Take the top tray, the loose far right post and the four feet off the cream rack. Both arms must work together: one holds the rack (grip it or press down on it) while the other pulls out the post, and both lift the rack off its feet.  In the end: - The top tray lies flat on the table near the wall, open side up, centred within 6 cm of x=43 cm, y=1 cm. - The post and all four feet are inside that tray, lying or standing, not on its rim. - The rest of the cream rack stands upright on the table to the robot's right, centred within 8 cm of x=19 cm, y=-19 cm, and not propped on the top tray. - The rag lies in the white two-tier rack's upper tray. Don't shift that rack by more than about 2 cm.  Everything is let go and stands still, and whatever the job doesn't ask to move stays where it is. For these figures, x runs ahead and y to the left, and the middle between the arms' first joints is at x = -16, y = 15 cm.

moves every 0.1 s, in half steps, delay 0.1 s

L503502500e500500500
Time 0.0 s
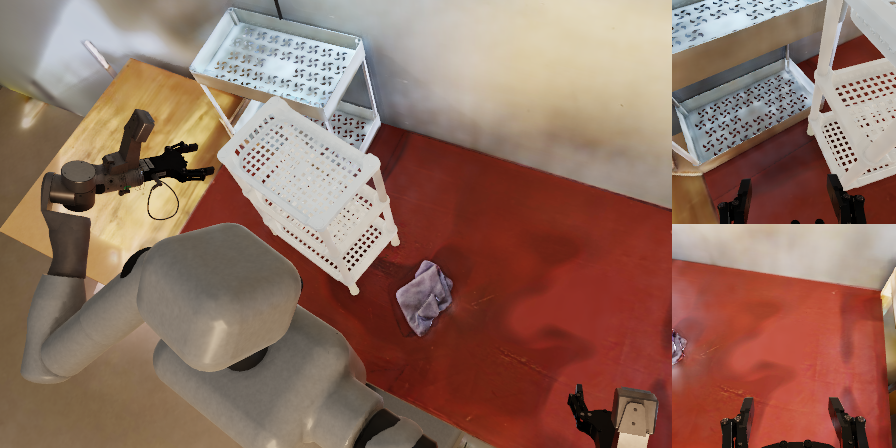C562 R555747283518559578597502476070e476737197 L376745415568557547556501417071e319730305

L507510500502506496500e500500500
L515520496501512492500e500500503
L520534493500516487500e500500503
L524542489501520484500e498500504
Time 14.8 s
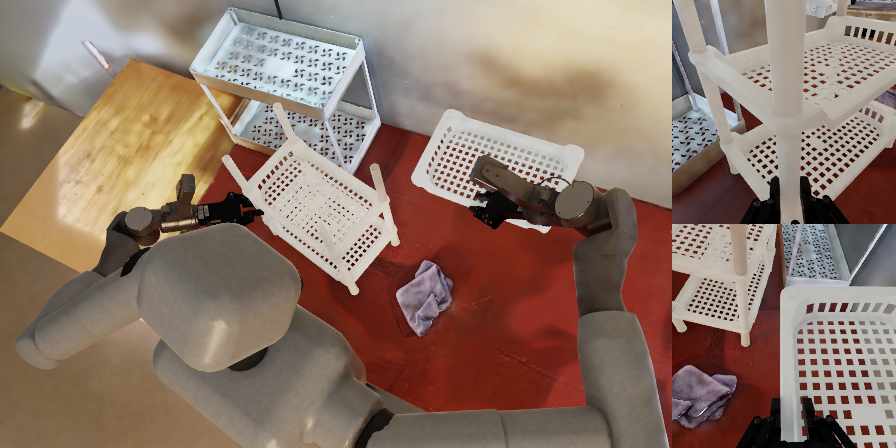C562 R516757376440565546552487585020e547708265 L400777399595526517518500402017e316729314

R529634519492508516490e485544554
R528632511492508513490e481544551
R527626503492506509490e478544548
R522610499494506505490e479540543
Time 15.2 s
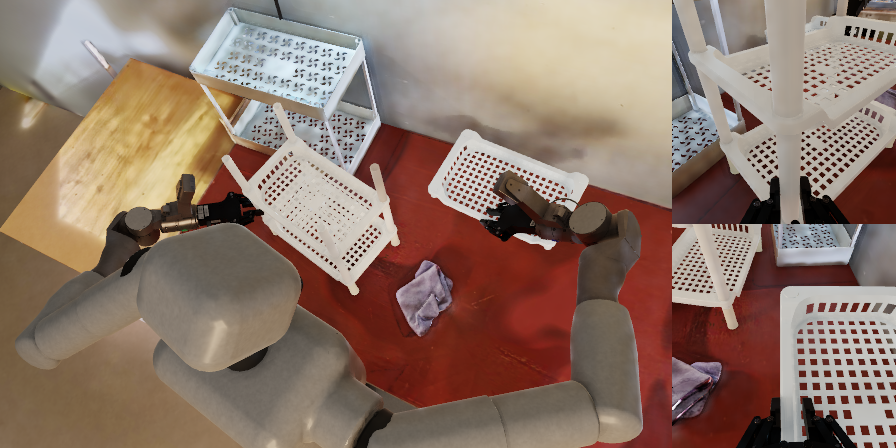C562 R522783380436561546556497583020e544716276 L400777399595526517518500402017e316729314

R516590495496504501490e481534531
R514568495e485526524
R508540497e489516516
R502516499e496506505
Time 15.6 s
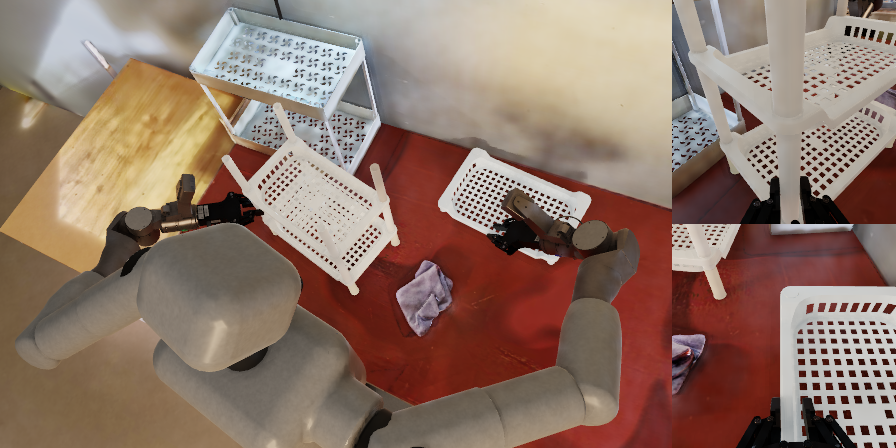C562 R526799380436561546558499581020e541722282 L400777399595526517518500402017e316729314

hold
hold
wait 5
R500504500
R500508500
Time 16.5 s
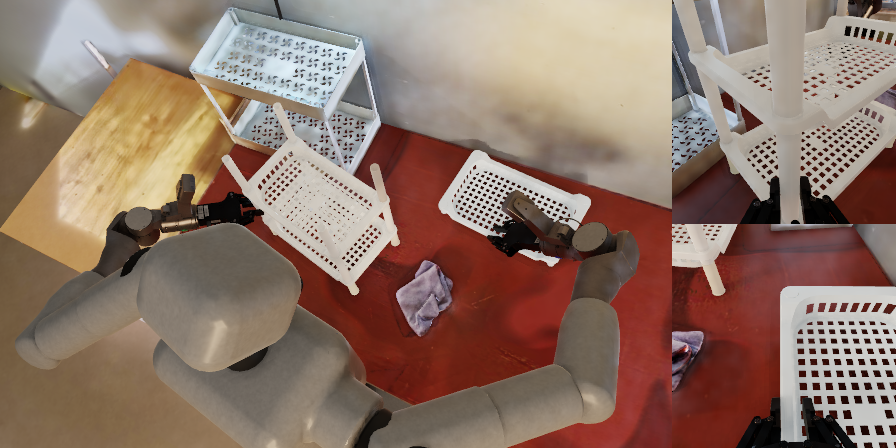C562 R526800380436561546558499581020e540723283 L400777399595526517518500402017e316729314

R499510498
R499510498
R500508500
R500508500
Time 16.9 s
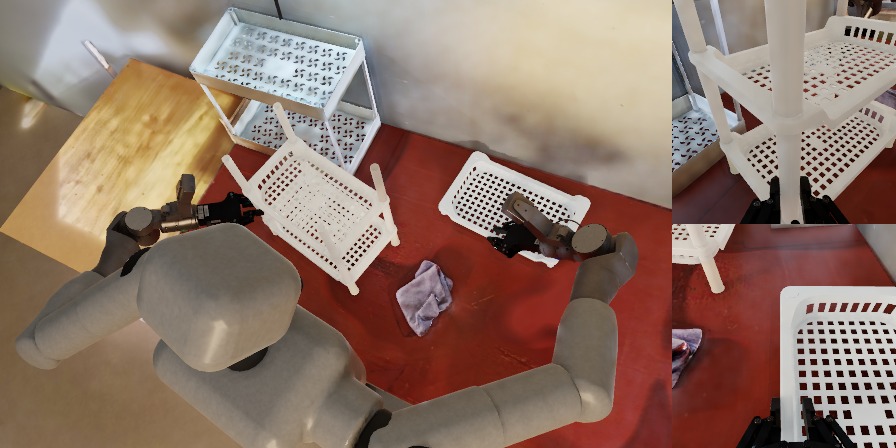C562 R526801379436561546558499581020e540724283 L400777399595526517518500402017e316729314

R500508500
R499508498
R499506498
R500506500
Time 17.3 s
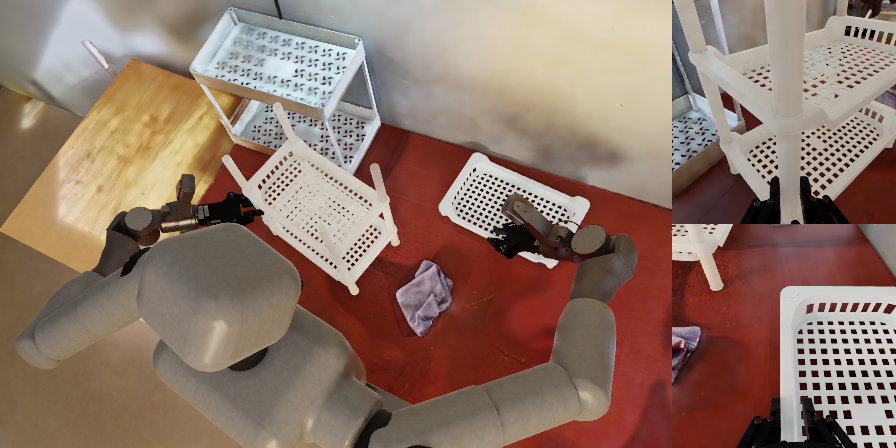C562 R526803379436561546558499581020e539724284 L400777399595526517518500402017e316729314

R500508500
R500508500
R502508499
R500506500
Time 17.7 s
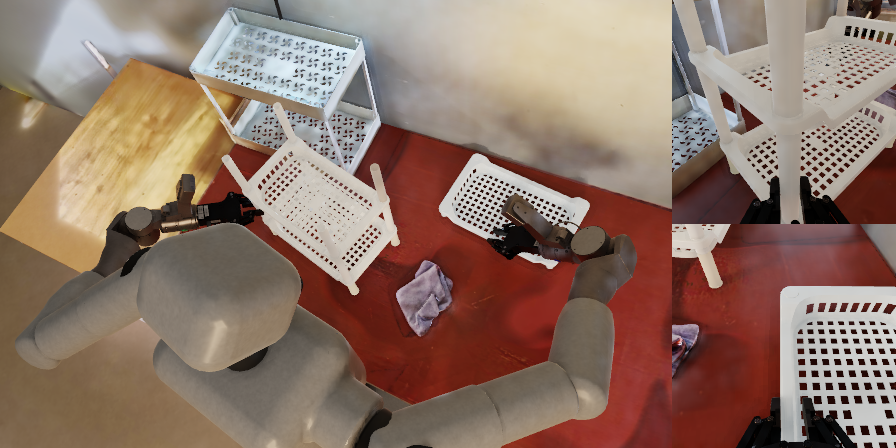C562 R526804380436561546558499581020e539725284 L400777399595526517518500402017e316729314

R499506498
hold
hold
hold
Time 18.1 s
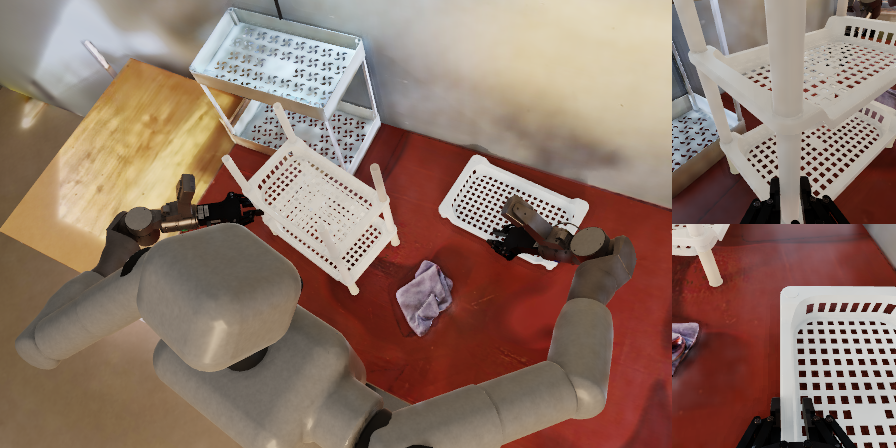C562 R526805379436561546558499581020e539726285 L400777399595526517518500402017e316729314

hold
R500498500500502500540
R500496500500502500540
R502484499498500501540
R502474499500500500522
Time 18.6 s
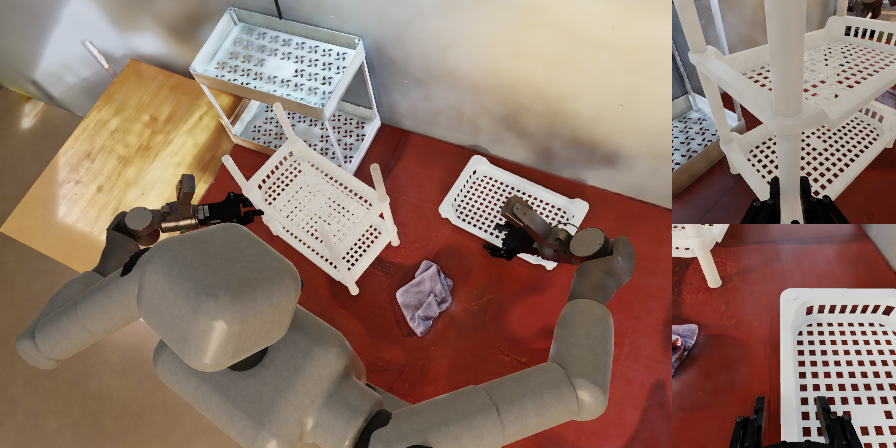C562 R526804379436561546559500581054e539725284 L400777399595526517518500402017e316729314

R503468500500500500509
R502468499
R501468502
R501468502
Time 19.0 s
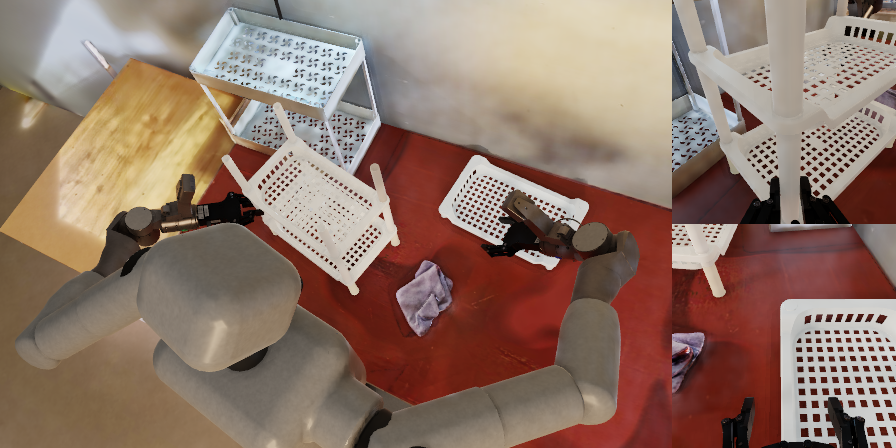C562 R526799379436561546559500581069e541722282 L400777399595526517518500402017e316729314

R500476500
R500488500
hold
hold
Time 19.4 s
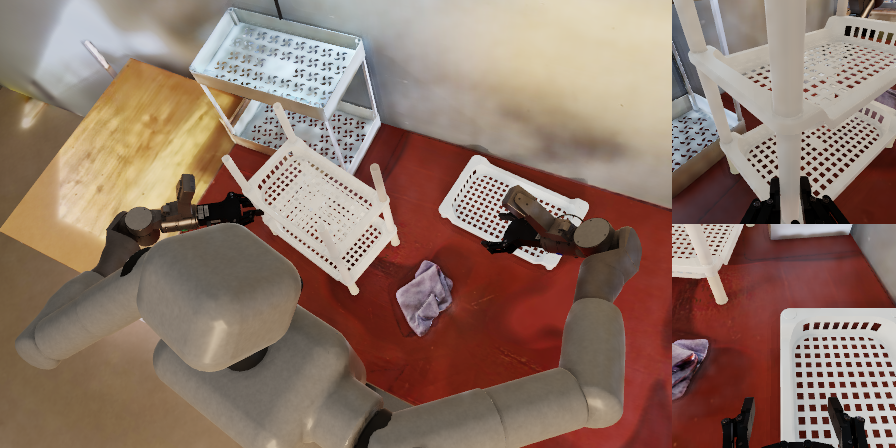C562 R526795379436561546558500581069e542720280 L400777399595526517518500402017e316729314

hold
R488496501504500502500e501502494
R453490507513498510500e501514484
R407480512524498522500e498528474
R371460514531498532500e495538464
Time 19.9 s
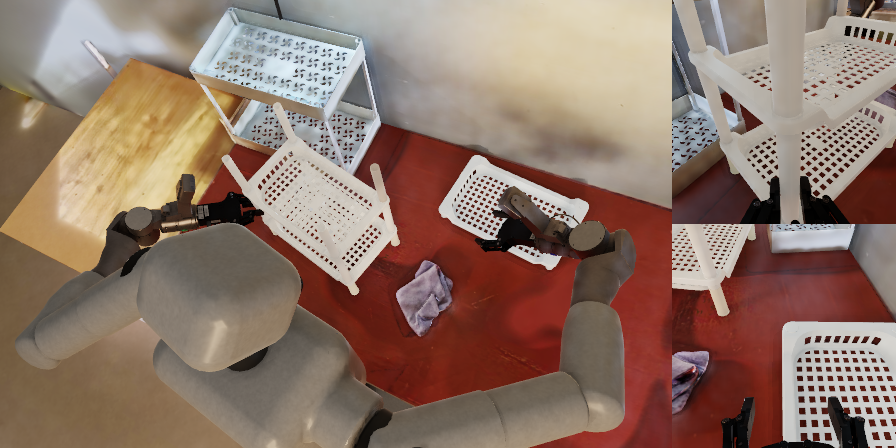C562 R520793381433555551559497581069e542722278 L400777399595526517518500402017e316729314

R353432507537500540500e494544455
R354400501541506549500e492546446
R368376490541510552500e489544441
R395360479538512551500e488540440
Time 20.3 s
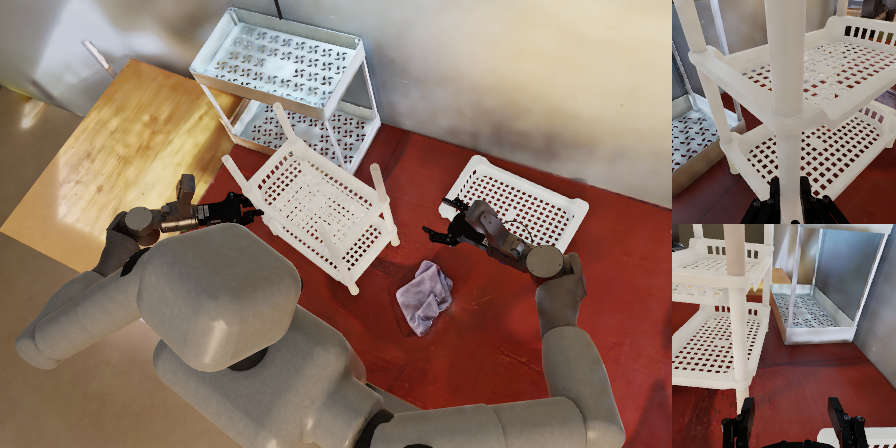C562 R492775384425516564563492577069e541730270 L400777399595526517518500402017e316729314

R424356472534514549500e487532442
R453372467528514544500e489524448
R472400469519510536500e490516460
R486440478510506520500e494508475
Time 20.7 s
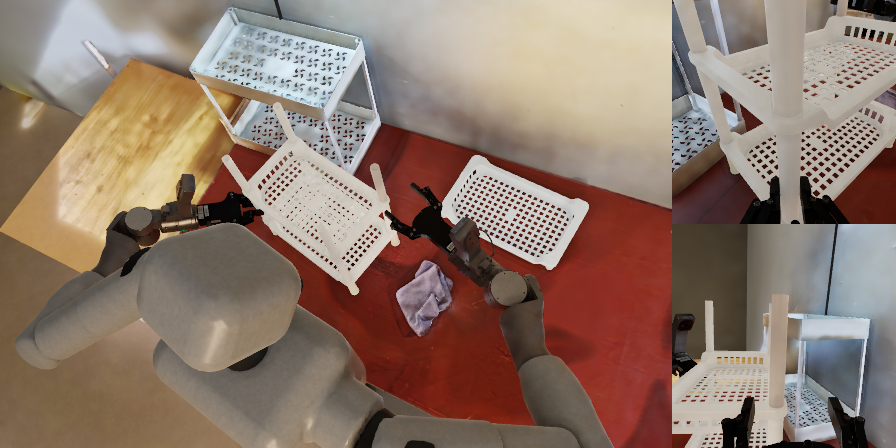C562 R479747380433477570573497569069e539736260 L400777399595526517518500402017e316729314

R494478489503502508500e499504488
R498496497
hold
hold
